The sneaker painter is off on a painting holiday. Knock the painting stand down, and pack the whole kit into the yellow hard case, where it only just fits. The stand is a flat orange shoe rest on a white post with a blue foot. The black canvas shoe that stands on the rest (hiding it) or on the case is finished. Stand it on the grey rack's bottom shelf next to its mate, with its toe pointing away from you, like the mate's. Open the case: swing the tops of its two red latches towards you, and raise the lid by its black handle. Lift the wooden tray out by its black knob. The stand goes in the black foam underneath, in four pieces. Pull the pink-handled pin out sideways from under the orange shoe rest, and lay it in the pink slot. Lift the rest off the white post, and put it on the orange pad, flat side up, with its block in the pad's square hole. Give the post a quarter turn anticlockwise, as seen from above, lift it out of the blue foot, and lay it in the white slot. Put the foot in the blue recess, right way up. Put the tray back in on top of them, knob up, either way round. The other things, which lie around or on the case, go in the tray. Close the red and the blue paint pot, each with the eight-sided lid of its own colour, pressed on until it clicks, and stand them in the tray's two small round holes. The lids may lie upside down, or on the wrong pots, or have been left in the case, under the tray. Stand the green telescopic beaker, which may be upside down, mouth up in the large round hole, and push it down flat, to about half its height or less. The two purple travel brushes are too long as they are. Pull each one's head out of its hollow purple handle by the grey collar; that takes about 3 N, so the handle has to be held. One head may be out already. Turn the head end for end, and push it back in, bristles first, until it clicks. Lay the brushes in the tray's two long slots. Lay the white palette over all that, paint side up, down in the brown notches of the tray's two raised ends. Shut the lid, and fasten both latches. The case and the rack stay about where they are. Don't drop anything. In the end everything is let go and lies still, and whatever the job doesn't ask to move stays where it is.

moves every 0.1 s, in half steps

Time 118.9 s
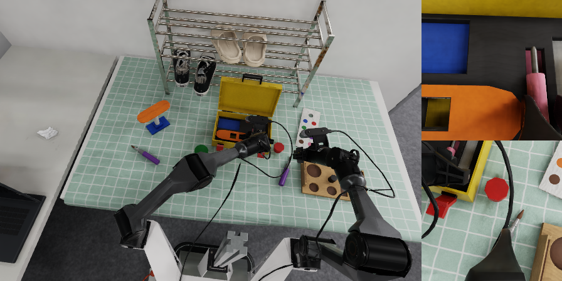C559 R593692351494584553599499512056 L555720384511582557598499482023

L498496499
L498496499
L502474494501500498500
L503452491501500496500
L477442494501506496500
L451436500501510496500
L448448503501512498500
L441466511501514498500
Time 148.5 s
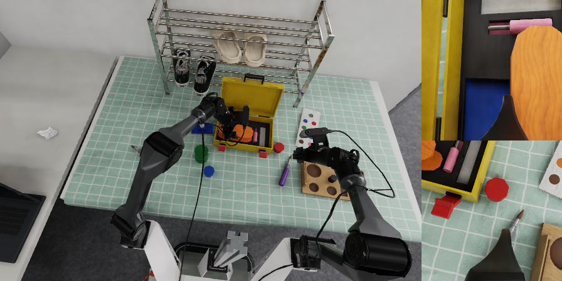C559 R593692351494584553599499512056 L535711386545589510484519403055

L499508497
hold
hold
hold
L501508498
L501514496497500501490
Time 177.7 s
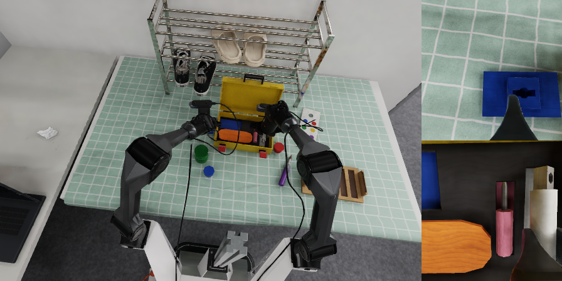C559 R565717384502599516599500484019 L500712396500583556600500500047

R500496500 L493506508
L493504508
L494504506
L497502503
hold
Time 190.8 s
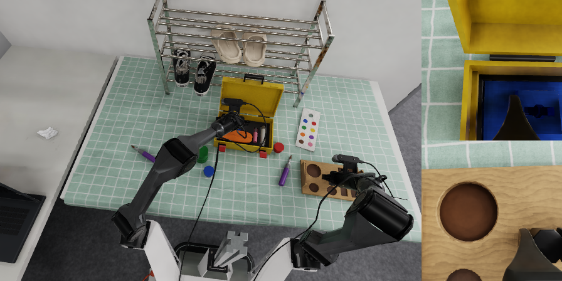C559 R631721337508590543599500484026 L532718404510583555599499483045

R475440529512500491490 L493508495
R454438539508504494490 L492498493497498503500
R446440544505504498490 L493486491
R441440547504506499490 L493474491499498502500
R468450537507506498490 L493480491
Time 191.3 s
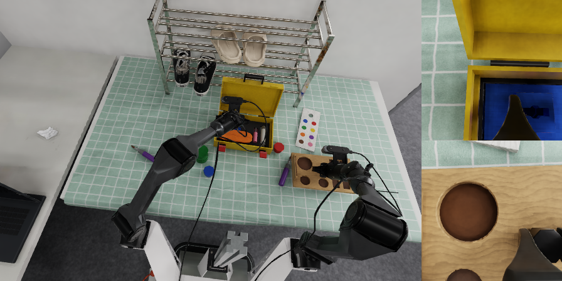C559 R619714343507590543599498486026 L531714404511582557599499484045

R468448537507508498490 L483478475
R460446541507506498490 L472478460499500502500
R448438549507506498490 L466476447
R443434552508506496490 L462480440
R442434554507506498490 L458488434501500503500
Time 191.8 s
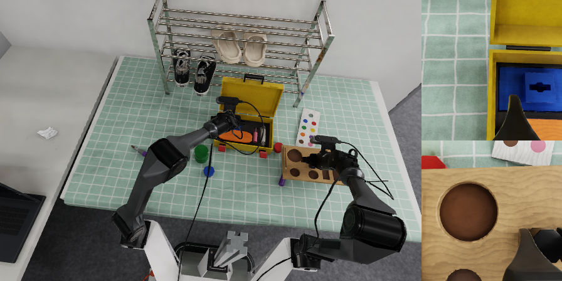C559 R607708349508591541599498487026 L525707396510581557599499484045

R442434554509506499490 L455494431503500503500
R441436553509508499490 L453498430504500501533
R438442554508508501490 L450498431504500501533
R437448552506508500490 L450498431504500501520
R434454555506506500490 L448502430
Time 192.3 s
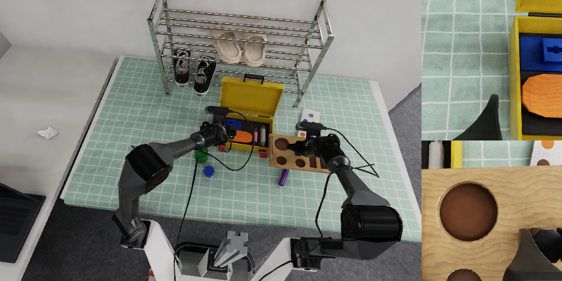C559 R593700358509591540599497486026 L515704383510579560599499484078

R434460555506506502490 L448504430503500503500
R433462557508506503490 L448508430
R431468556508506503490 L448510430503500503500
R428472557508506503490 L447510430
R428476557508504503490 L446512432503500503500
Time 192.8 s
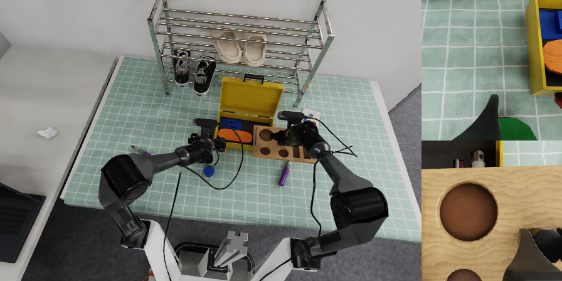C559 R578698367509592539599497486026 L504703369510577563599500484078

R428480557508504503490 L453512443
R427482557508504503490 L460512452
R427484557508506503490 L465510460502500505500
R427484557508506503490 L476510472
R428482557508506503490 L485510484
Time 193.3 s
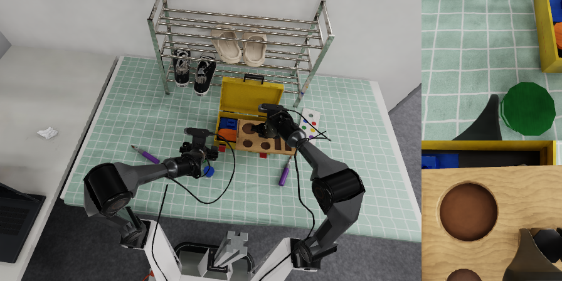C559 R562700376508592537599497486026 L498703361511575565599500484078

R429482555508504503490 L490510492
R432480552508504503490 L492510493
R440480549508504503490 L494510494
R451480542508506503490 L493508495
R461478537508506503490 L492506497
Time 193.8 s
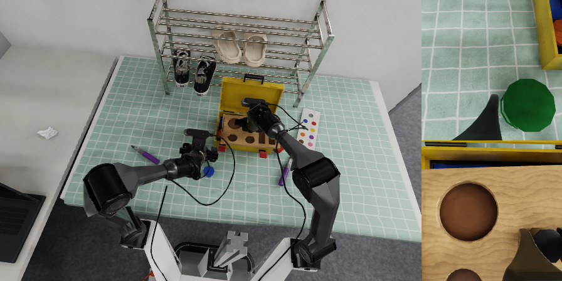C559 R548702384508593536599496487026 L498703361511576564599500483078

R471476532508506503490 L492506499
R485478529508506503490 L496504501
R497482526506506502490
R501484526506506502490
R504484525506504502490
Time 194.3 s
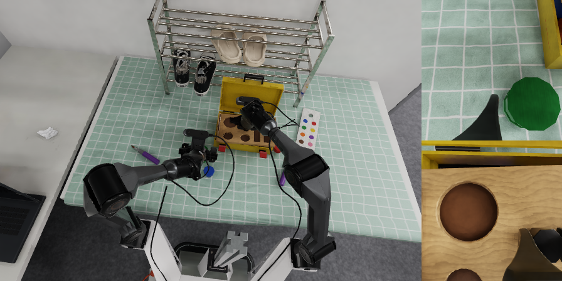C559 R545705387509593534599495486026 L497704360510576565599501484078

R504484525506504502490
R506482525506504502490
R506480524508506503490
R506476519508506503490
R507472517509506505490
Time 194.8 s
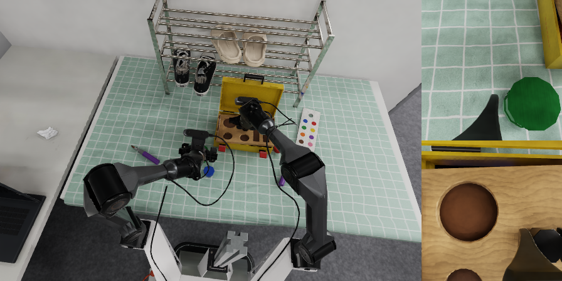C559 R545707389510594533599494487026 L497704360510576564599501484078

R505470517509506505490
R507468515509506505490
R505468515509504503490
R505468515509504503490
R504472512509504503490
R503476510508504503490
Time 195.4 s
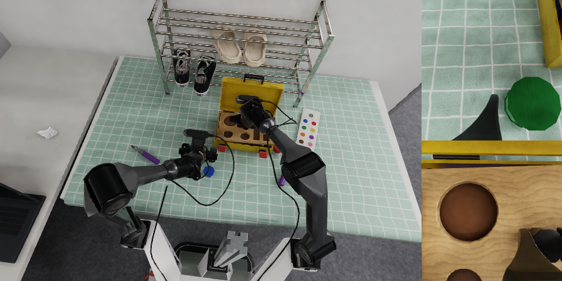C559 R545706390510594534599495486026 L497704360509576564599502484078

R502482507506502502490
R501488504
R501494503
hold
hold
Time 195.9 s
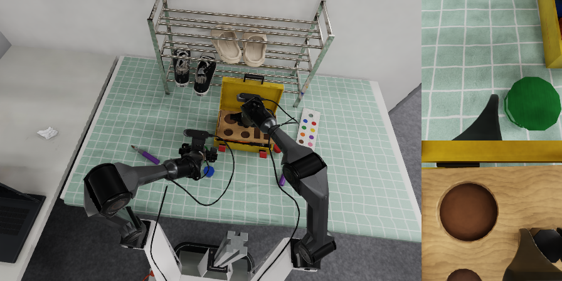C559 R545703391510593536599496485026 L497704360509576564599502484078

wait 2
R496510505 L502520507
R491520507499502502490 L503542516499498497500
R492520506 L504550518
R492518504 L503548514
R496520501 L498534506
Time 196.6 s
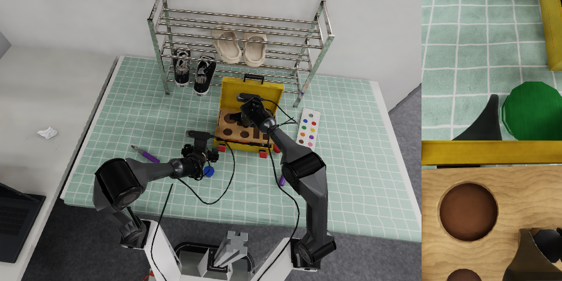C559 R545704391509593536599497483026 L499710363510575565599501484078

R496522501 L496520501
R496528499496500499490 L494512498
R497532497495500496490 L492510497
R499532496493500495490 L492510497498500499460
R498526495494498498490 L492510497498500499460
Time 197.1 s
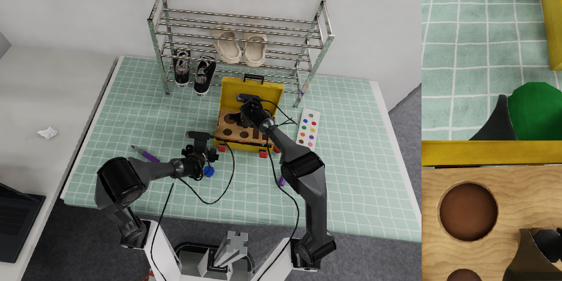C559 R545706392510593536598496483026 L499711364510575565599500484060

R496520494 L495508496497500501460
R496516494 L497504497497500501460
R496516494 L497504497497500501460
R496516494 L497504497498498499460
R494518500 L497502497
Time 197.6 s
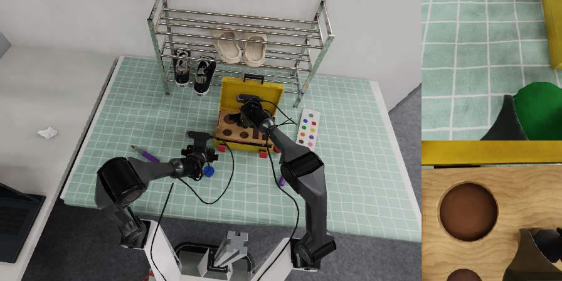C559 R545707392510593536598497483026 L498712364510576565599501483055

R492518504500500500490 L497502497
R491518507502500501490 L498502499
R488520509504500501490
R491522507500500500490
R494526506
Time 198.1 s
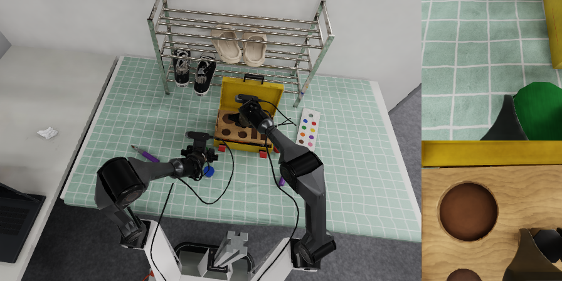C559 R544707393508592538599498483026 L498712363510576564599500484055

R496524505
R499524504
R499524504501500498490
R497526501502500501490
R498530499504500501490
R499530497506500502490
R501530496
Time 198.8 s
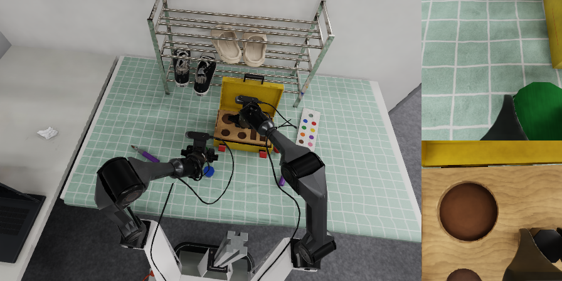C559 R543709393507591541599500483026 L498712363510576564599500484055

R503528497504500499490
R505532498
R506536496
R506540496
R506538496
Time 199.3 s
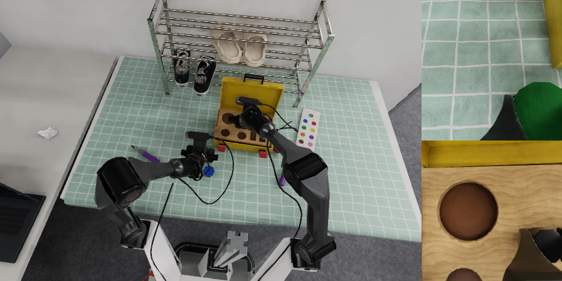C559 R543709393506589545598502483026 L498712363510576564599500484055

R506538496495498496490
R506538496495498496490
R506538496493498495490
R506538496493500495490
R506538496493500495490
R506536496492500497490
R506534496494500498490
R506534496495500496490
R506534496495500496490
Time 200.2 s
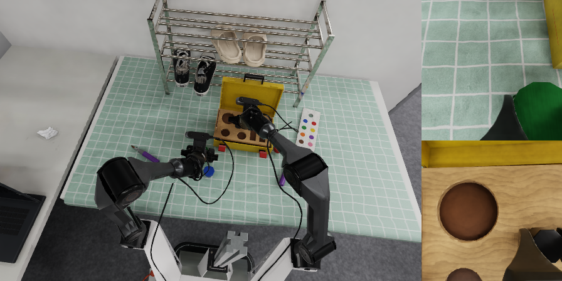C559 R543709393506589545598503482026 L498712363510576564599500484055

R506534496492500497490
R506534496492500497490
R506534496493500495490
R506534496493500495490
R506534496492500497490
R506534496492500497490
R505522498496500499490 L500488500503500499490
R505510498 L502476501504500495490
R507500498498500499490 L504466501507500492490
R507490498 L505456504508500490490
R510486495492500497490 L505462504507502492490
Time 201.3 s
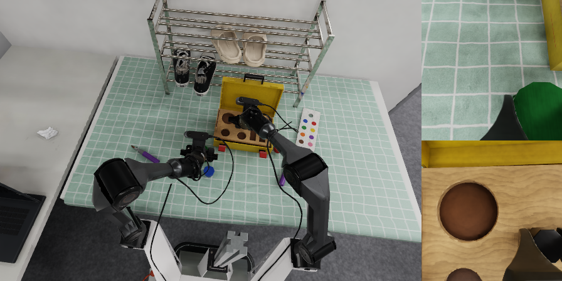C559 R543709393506589545598503483026 L498710363511575565599498485055

R511480493489498496490 L505470504506502494490
R511476493485500495490 L505478504506502496490
R512470491485500495490 L505480504506502496490
R512466491485502495490 L505480504505502498490
R512464490485502495490 L505480504506502496490
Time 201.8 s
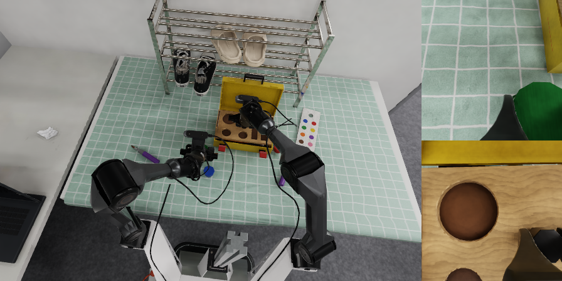C559 R544707393508592537599498484026 L498708363512574566599497485055

R510470489489502496490 L505484504
R508474490492502497490 L503488503
R505478491 L502494501
R505480493
R505480493
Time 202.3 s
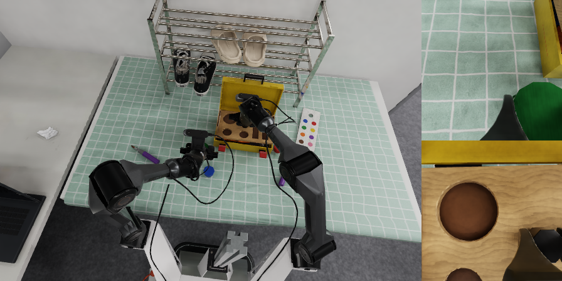C559 R545706392510593534599495484026 L499706364514573567599496484055

R505480493
R502482494
R501484498
R497482503
R497484503
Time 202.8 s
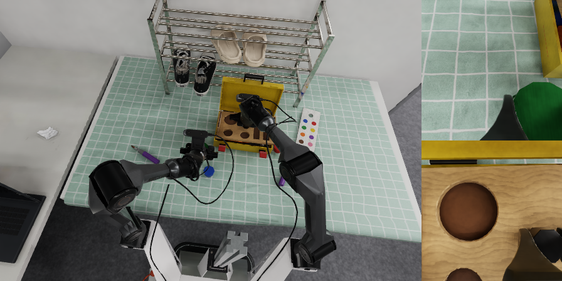C559 R545706391511594532598494483026 L498707364514573567599496484055

R497488501
R499492502
R499496502
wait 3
R499508497
R499516497496498499490
R497522497
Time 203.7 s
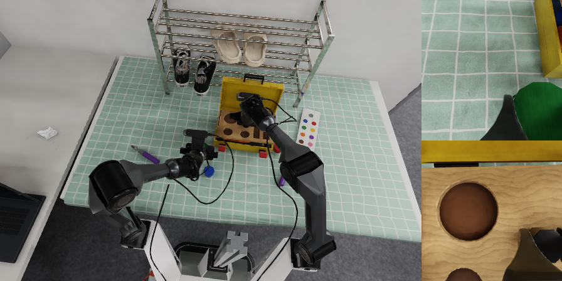C559 R545704391510594533598495483026 L498707364514573567599496484055

R498528495494498498490
R498528495494498498490
R497526497494498498490
R496526501497498497490
R494524506501500498490
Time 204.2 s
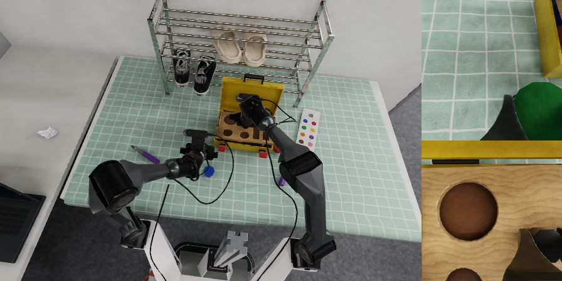C559 R545706391511594532598494484026 L499707364514573567599496484055

R492520510503500499490
R489518513504500501490
R488516515506498500490
R488516517508498501490
R489518513
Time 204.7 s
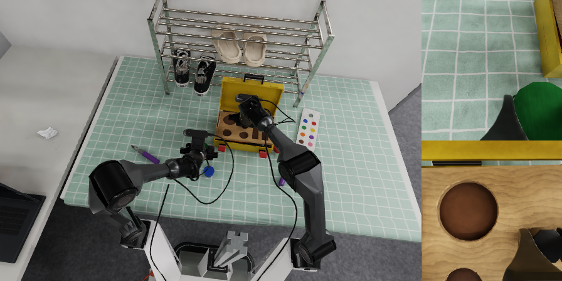C559 R544707392510594532599495484026 L499707364514573567599496484055

R490522511504500499490
R490522511
R490522511
R490522509506500502490
R490524509508500503490
R491526507509498503490
R491526507511498504490
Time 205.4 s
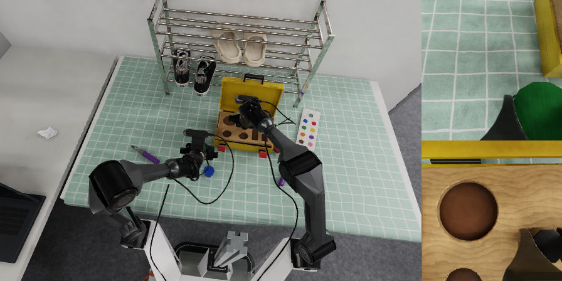C559 R545709392510594534599496483026 L499707364514573567599496484055

R492522506511498504490
R492518506511498504490
R492514504511498504490
R493512502511498504490
R493514502509498503490
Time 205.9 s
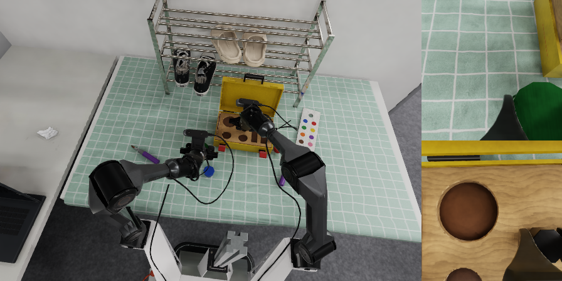C559 R545712392507592539599499483026 L499707364514573567599496484055

R495516502506498500490
R495516502
R495512502
R495510502
R495510502
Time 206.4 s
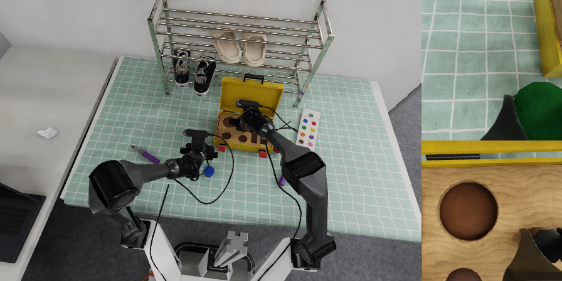C559 R545713392507591540599500483026 L499707364514573567599496484055

R495510502
R495508502
R497508501
R497508501
R497506501
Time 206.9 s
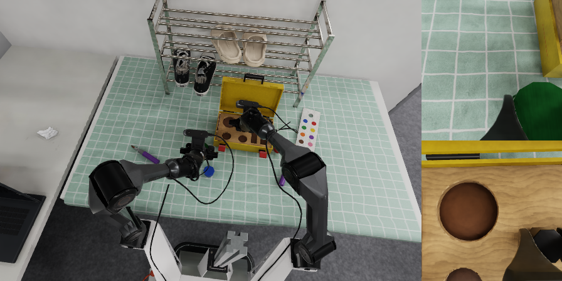C559 R545713392507591541599500483026 L499707364514573567599496484055

R497506501
R499506502
R499506502
R499504502
R497504501
R497504501
R497506501
R499504502
R499504502
R497504501
R497504501499500502515 L500476500
R497504501499500502515 L498450499
R497504501500500500512 L508428503491496495490
R505502493 L514418507482490485490
